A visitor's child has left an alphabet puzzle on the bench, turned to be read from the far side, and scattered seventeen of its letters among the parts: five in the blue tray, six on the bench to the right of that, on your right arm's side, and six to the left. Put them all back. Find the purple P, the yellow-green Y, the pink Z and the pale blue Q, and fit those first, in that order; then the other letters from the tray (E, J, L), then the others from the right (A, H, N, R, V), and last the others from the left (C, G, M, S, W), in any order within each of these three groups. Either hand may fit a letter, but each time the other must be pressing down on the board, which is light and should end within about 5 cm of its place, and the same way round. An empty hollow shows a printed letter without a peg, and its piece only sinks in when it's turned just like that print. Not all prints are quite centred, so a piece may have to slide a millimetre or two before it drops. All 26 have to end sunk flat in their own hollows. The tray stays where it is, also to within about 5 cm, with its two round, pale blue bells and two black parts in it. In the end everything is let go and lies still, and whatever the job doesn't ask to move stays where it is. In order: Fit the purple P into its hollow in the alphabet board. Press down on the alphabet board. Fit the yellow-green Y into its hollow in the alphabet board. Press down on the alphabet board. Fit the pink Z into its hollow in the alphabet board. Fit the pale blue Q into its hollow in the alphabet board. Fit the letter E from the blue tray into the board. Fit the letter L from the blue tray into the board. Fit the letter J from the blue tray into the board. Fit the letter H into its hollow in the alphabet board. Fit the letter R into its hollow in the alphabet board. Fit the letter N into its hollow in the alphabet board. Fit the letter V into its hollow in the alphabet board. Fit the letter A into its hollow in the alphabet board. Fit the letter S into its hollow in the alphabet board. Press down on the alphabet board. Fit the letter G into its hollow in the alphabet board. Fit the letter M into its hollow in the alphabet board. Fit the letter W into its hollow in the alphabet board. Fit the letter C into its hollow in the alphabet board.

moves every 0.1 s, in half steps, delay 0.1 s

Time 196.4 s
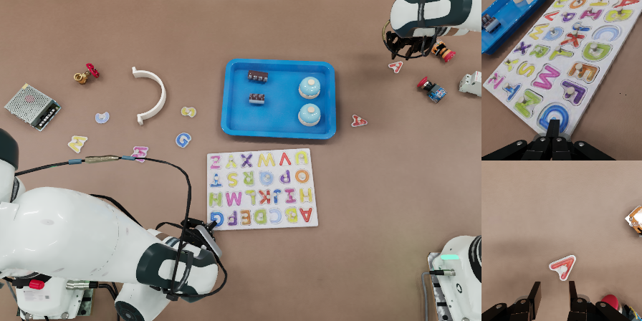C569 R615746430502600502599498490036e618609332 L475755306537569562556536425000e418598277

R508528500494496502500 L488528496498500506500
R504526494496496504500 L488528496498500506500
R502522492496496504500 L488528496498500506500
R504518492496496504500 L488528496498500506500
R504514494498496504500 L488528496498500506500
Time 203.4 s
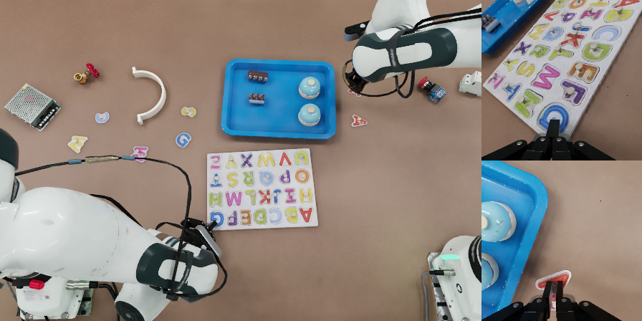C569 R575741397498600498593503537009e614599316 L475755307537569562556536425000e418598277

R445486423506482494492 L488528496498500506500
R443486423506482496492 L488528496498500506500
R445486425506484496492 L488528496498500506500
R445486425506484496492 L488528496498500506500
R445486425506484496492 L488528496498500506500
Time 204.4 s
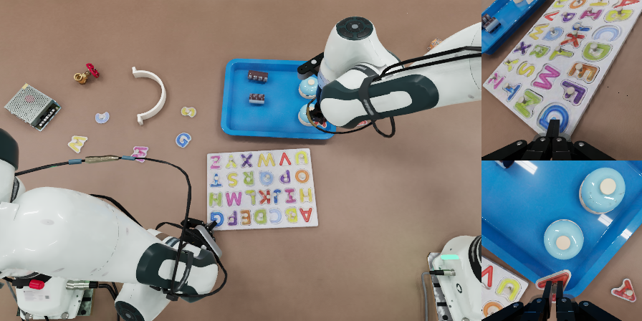C569 R548740373499600497580503560009e609598308 L475755307537569562556536425000e418598277

R447488431508482498492 L488528496498500506500
R449488433508482498492 L488528496498500506500
R445492435508482496492 L488528496498500506500
R443498435508484496492 L488528496498500506500
R443502439508484496492 L488528496498500506500
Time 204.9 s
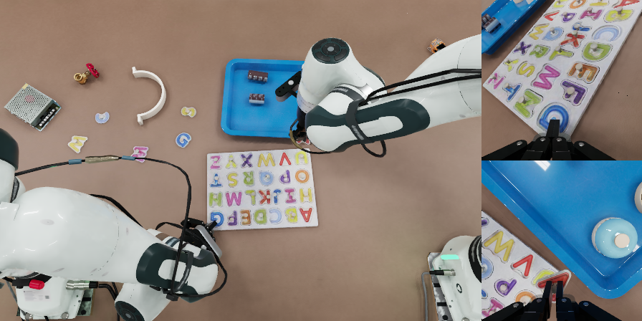C569 R534740358499600497571503571009e606598305 L475755307537569562556536425000e418598277

R451522453508486498492 L488528496498500506500
R463540469508488498492 L488528496498500506500
R474552482508490496492 L488528496498500506500
R484550492506492496492 L488528496498500506500
R488544500506494496492 L488528496498500506500
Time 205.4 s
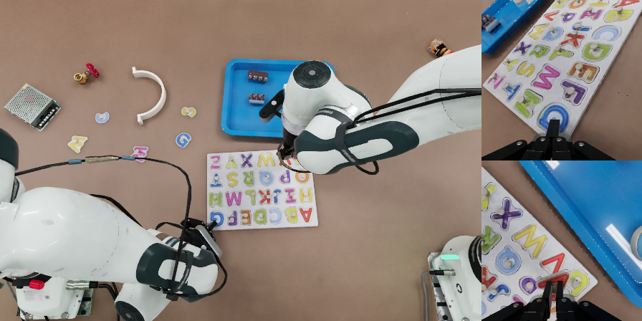C569 R528745351499600497565503576009e602600305 L475755307537569562556536425000e418598277

R490538504506494498492 L488528496498500506500
R494530506506494498492 L488528496498500506500
R496526504506494498492 L488528496498500506500
R498520504506492498492 L488528496498500506500
R498518504508492498492 L488528496498500506500
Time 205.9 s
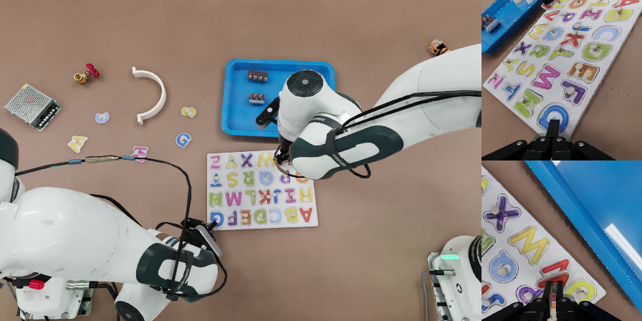C569 R527751351500600497565502576009e598603307 L475755307537569562556536425000e418598277

R498520504508494498492 L488528496498500506500
R500520504506496498492 L488528496498500506500
R500518502506496498492 L488528496498500506500
R498512502506496500492 L488528496498500506500
R498506504506496500492 L488528496498500506500
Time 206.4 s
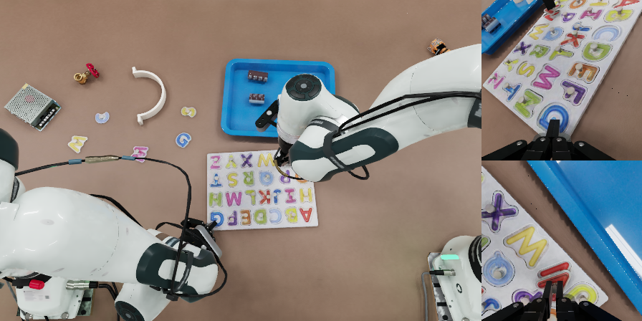C569 R527754351500600497564502577009e597604308 L475755307537569562556536425000e418598277

R498504502506496500492 L488528496498500506500
R500502502506496498492 L488528496498500506500
R500502502506496498492 L488528496498500506500
L488528496498500506500
L488528496498500506500
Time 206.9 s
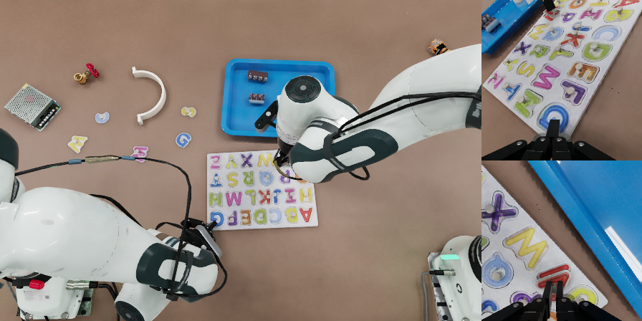C569 R527754352500600499562501579009e596604308 L475755307537569562556536425000e418598277

L488528496498500506500
L488528496498500506500
R504500502 L488528496498500506500
R504498502 L488528496498500506500
L488528496498500506500
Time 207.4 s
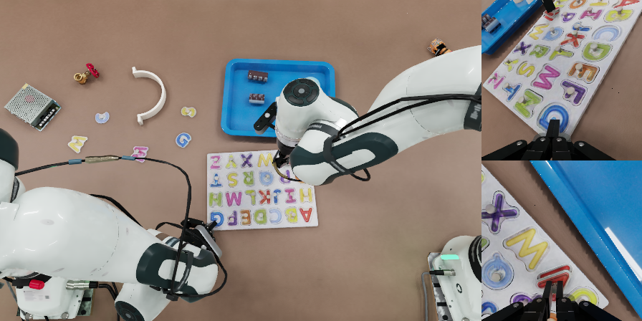C569 R527755352501600500562499578009e596605308 L475755307537569562556536425000e418598277

L488528496498500506500
L488528496498500506500
L488528496498500506500
R500502498 L488528496498500506500
R500504500500498500492 L488528496498500506500
R500506500 L488528496498500506500
R498510502 L488528496498500506500
R498512502 L488528496498500506500
R496512502 L488528496498500506500
R496512504 L488528496498500506500
R494510504 L488528496498500506500
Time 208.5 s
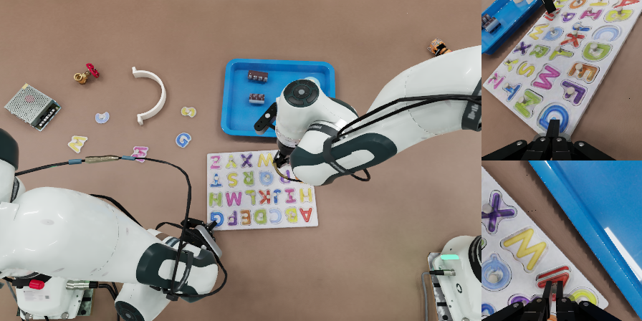C569 R527756352501600500562499578009e595605308 L475755307537569562556536425000e418598277

R492508506 L488528496498500506500
R492510506 L488528496498500506500
R490510506 L488528496498500506500
R490510506 L488528496498500506500
R488510508 L488528496498500506500
R488512508 L488528496498500506500
R490514508 L488528496498500506500
R492514506 L488528496498500506500
R492514506 L488528496498500506500
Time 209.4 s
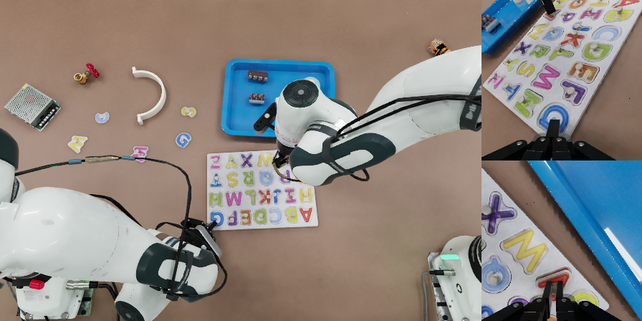C569 R526756352500600501562499578009e595606309 L475755307537569562556536425000e418598277

R492514506 L488528496498500506500
R492514506 L488528496498500506500
R492514506 L488528496498500506500
R494514504 L488528496498500506500
R496514504 L488528496498500506500
R498514502 L488528496498500506500
R498508502 L488528496498500506500
R498508502 L488528496498500506500
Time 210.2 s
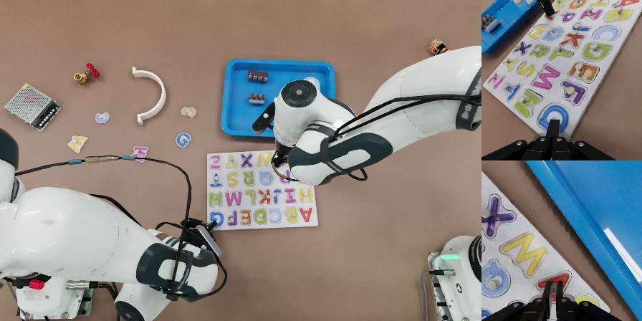C569 R526757353500600501562499578009e594606309 L475755307537569562556536425000e418598277

R498508502 L488528496498500506500
R498508502 L488528496498500506500
R498508502 L488528496498500506500
R498508502 L488528496498500506500
R498508502 L488528496498500506500
R498508502 L488528496498500506500
R498508502 L488528496498500506500
R498508502 L488528496498500506500
R500502500 L488528496498500506500
R500494500 L488528496498500506500
R500492500498498500525 L488528496498500506500
R500490500498498500525 L488528496498500506500
R500480500498498500525 L488528496498500506500
R500468500498498500514 L488528496498500506500
R502446498 L488528496498500506500
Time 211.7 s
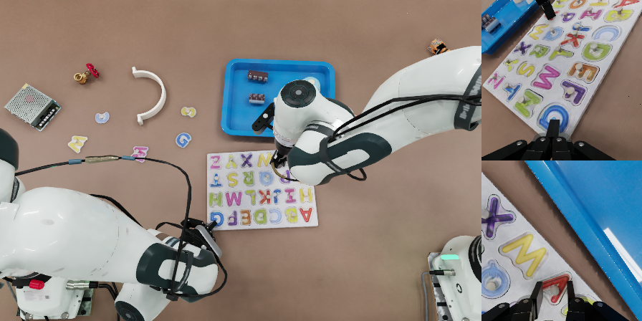C569 R525757353500600501562499578033e594606309 L475755307537569562556536425000e418598277

R504426496 L488528496498500506500
R518408498498492500500 L488528496498500506500
R530394499498486498500 L488528496498500506500
R556400511498476498500 L488528496498500506500
R582412521498466498500 L488528496498500506500
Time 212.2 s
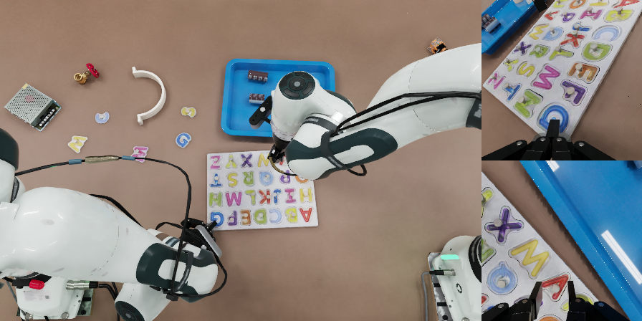C569 R524748355500600501559499581033e598603308 L475755307537569562556536425000e418598277

R603434530498462498500 L488528496498500506500
R615448532496458498500 L488528496498500506500
R616458528496458498500 L488528496498500506500
R614462526496458498500 L488528496498500506500
R610466524498458500500 L488528496498500506500
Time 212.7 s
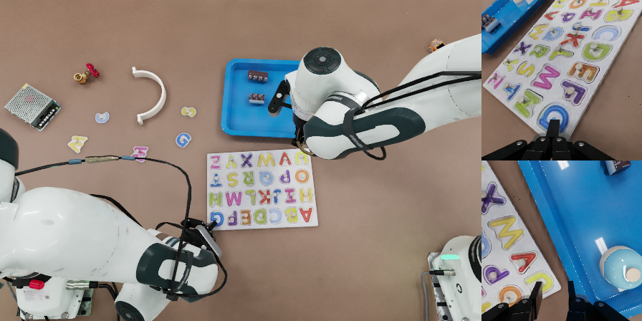C569 R539743365501600501539499592033e606599307 L475755307537569562556536425000e418598277

R606466522498456500500 L488528496498500506500
R604468524498456502500 L488528496498500506500
R602468524498456502500 L488528496498500506500
R600470526500458502500 L488528496498500506500
R598470526500458504500 L488528496498500506500
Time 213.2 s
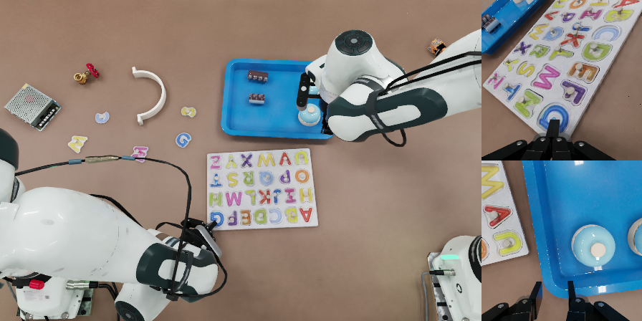C569 R556743373502600500514500599033e612597309 L475755307537569562556536425000e418598277

R598470526500456504500 L488528496498500506500
R598472526500456504500 L488528496498500506500
R596478526500458504500 L488528496498500506500
R592482524500458504500 L488528496498500506500
R566482509500470504500 L488528496498500506500
